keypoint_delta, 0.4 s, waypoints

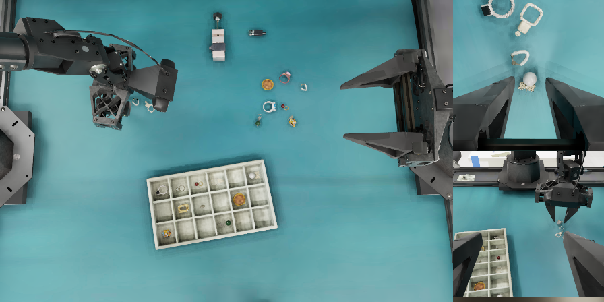R 169 521 161, -100 9 -1, -1 0 100, 64. L -206 769 256, -2 100 0, -14 0 -99, 25. Camera 794, 0 98 20, 100 0 0

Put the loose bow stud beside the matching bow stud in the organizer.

R500500500500500500500499500 L499513500501499505500499496
